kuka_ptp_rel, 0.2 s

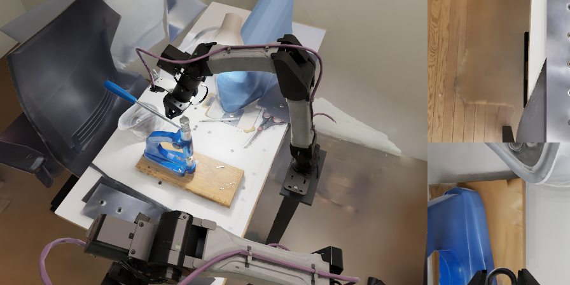R joints 2 105 85 -47 -16 9, 432 -175 159, 37 28 -89, -2 -95 -31, 16. L joints 13 73 91 -79 5 10, 270 278 323, 49 2 -87, 3 -100 0, 90. Camera 53 369 977, 22 -51 -83, -92 -39 0

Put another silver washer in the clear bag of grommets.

R: PTP_REL {A1 -2.26, A2 12.61, A3 18.56, A4 -7.13, A5 -6.71, A6 0.40}
R: GRIP(10.7)
